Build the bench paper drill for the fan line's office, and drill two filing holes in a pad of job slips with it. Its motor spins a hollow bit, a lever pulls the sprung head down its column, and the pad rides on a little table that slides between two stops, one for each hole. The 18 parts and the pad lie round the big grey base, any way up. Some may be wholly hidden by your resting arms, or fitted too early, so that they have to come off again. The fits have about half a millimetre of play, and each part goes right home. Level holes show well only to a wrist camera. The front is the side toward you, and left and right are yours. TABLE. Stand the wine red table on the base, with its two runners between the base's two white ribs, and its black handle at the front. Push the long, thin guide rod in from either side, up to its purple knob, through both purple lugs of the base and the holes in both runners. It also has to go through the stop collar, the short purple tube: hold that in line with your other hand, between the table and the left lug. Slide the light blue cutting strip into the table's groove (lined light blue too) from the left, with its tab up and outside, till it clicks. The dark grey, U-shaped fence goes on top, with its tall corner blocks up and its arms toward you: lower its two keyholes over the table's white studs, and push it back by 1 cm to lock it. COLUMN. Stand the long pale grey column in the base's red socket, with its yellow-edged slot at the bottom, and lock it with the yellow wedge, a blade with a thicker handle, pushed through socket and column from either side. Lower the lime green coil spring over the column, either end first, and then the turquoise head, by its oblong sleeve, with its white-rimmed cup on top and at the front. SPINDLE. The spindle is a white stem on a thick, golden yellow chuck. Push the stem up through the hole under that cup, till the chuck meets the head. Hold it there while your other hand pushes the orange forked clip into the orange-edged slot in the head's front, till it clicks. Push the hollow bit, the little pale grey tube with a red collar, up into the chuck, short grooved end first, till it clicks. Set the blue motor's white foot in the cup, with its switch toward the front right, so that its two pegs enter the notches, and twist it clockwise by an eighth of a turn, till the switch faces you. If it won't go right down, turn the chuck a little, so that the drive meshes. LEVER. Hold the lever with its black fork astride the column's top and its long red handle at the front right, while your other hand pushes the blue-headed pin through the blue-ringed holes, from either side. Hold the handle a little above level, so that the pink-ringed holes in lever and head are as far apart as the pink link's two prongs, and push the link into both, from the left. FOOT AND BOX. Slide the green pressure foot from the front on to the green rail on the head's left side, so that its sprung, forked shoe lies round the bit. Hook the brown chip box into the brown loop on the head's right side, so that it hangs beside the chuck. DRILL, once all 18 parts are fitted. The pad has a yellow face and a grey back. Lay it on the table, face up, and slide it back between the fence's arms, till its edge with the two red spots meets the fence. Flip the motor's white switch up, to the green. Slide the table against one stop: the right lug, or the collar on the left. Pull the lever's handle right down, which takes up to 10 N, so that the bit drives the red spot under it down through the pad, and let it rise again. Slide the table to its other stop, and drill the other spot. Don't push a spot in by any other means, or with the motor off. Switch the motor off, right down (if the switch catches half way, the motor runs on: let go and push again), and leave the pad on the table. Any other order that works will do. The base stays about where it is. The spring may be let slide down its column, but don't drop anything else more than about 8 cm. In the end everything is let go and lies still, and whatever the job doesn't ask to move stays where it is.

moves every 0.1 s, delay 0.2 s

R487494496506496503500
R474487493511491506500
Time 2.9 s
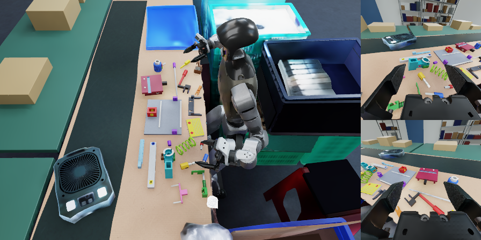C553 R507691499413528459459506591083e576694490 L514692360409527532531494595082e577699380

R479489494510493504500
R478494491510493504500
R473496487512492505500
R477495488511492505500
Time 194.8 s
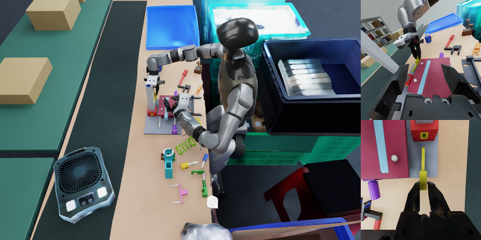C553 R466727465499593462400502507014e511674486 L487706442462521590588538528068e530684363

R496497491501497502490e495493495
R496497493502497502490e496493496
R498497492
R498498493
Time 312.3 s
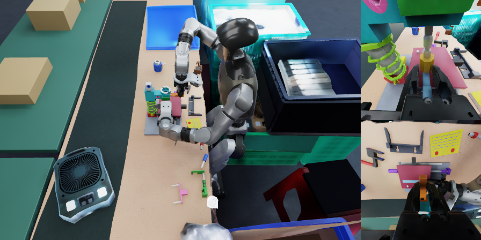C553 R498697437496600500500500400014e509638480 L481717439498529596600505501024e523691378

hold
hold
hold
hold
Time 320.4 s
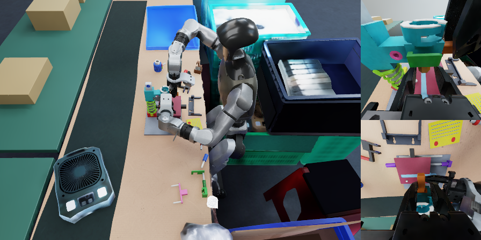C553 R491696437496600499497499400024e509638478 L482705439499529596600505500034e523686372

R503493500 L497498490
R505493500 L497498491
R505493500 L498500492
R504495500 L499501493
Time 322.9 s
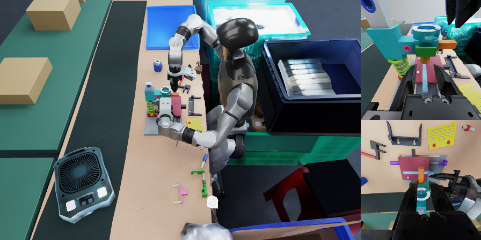C553 R492688437496600499499499400024e511633478 L481702430497529596600505502034e525684368

hold
R504491502497503494500
R508481504493505489500
R511486505490508485500
R513496505488509483500
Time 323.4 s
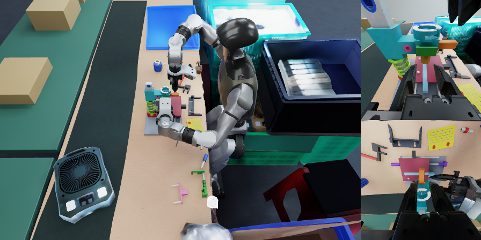C553 R493685438502600496496496400024e511633480 L481702430497529596600505502034e525684368

R514506505488510483500
R514510504488510484500
R515514504489511484500
R515515504489511484500e505509515
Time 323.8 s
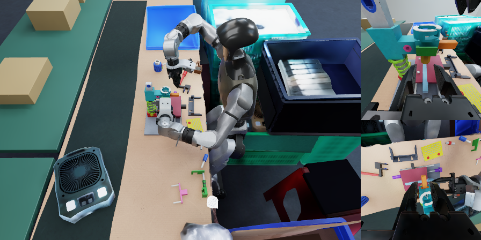C553 R497686441520596481481484403024e513636486 L481702430497529596600505502034e525684368

R515516504489512485500e506510515
R515517504489513485500
R515518504489514485500
R515517503489514486500
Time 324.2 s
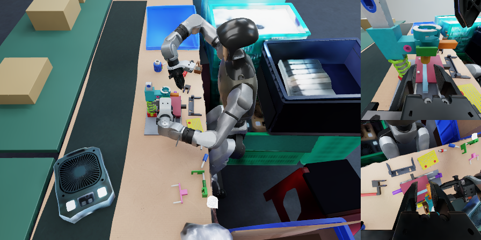C553 R502691442532589466465478409024e514640491 L481702430497529596600505502034e525684368

R514517503489514487500
R513517504490515487500
R512517504490515488500
R512517505491516488500
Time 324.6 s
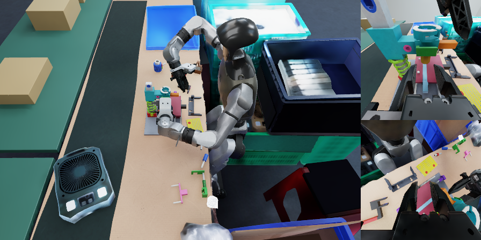C553 R506698445537576446441475423024e518646498 L481702430497529596600505502034e525684368

R511518506491517488500
R511518506492517489500
R510518507492518489500
R509518508493519490500
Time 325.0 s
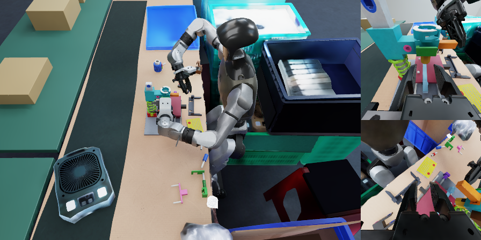C553 R510705447534564431423478441024e522651502 L481702430497529596600505502034e525684368

R508519510494519490500
R507520511495519491500
R507521513496520491500
R507521514497520491500e515514508
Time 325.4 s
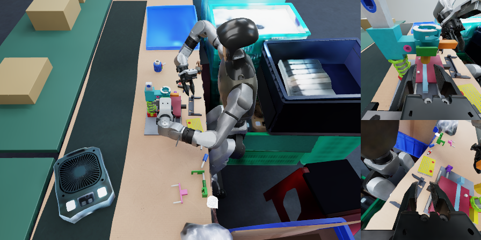C553 R513712450524555420409484462024e526656506 L481702430497529596600505502034e525684368

R507520514498519492500e514513507
R504516511498516494500
R502511508498513496500
R503508506499509497500
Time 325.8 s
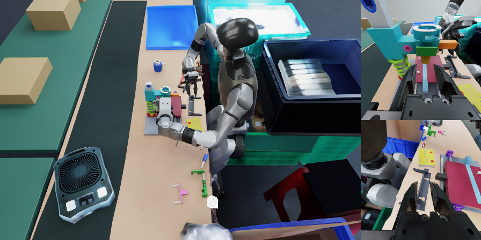C553 R515720455509551415401493485024e530660508 L481702430497529596600505502034e525684368

R506508504499507496500
R507509503500506496500
R507509503500506496500
R507508503500505496500
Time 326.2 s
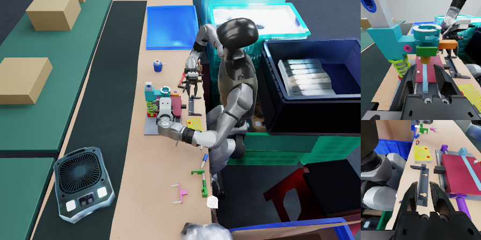C553 R515722457501551414400495496024e531662509 L481702430497529596600505502034e525684368

R507508503500505496500
R507507502500505496500
R507507502500505496500
R507506501500504497500
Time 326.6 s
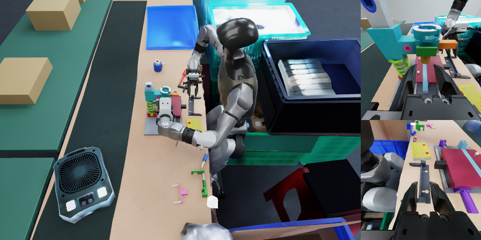C553 R515725458497551414400497502024e532663509 L481702430497529596600505502034e525684368

R507504501500502497500
R507503500
R508502500
R508502500
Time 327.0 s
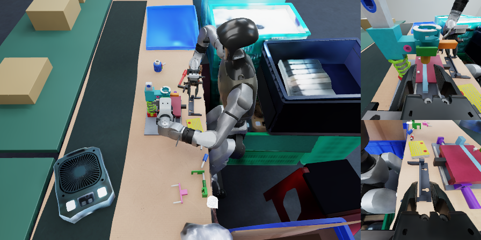C553 R515726459494551414400498506024e532663509 L481702430497529596600505502034e525684368

R508502500
R506501500
R504501499
R503500500
